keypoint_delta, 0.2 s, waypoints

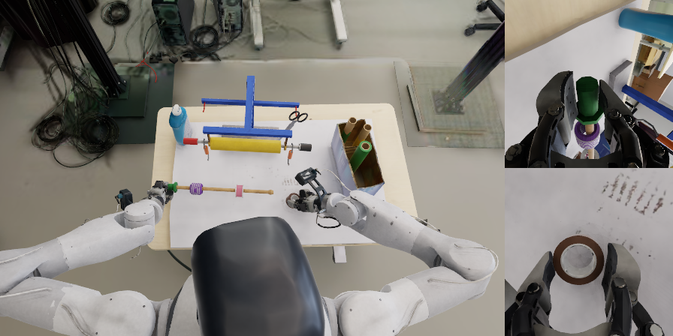R 158 1167 380, -61 71 35, 76 40 51, 52. L -284 1104 406, 5 70 71, 3 -71 70, 22. Camera 1213, 1 92 40, 100 -1 0

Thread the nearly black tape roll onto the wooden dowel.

R506510502513487534447465482 L499501500500515485501484516
